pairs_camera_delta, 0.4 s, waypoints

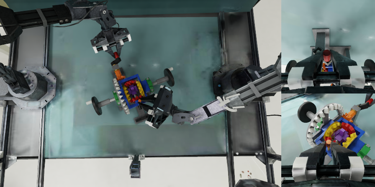R 6 32 647, -80 -21 57, 39 -89 22, 10. L -105 -166 722, 13 54 83, 93 -36 9, 13. Camera 797, 2 -16 -99

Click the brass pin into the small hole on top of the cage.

R: position x=+1 y=+1 z=+7 rotation rx=+0.1 ry=+0.4 rz=-0.1 grip=-10 | L: grip=-4
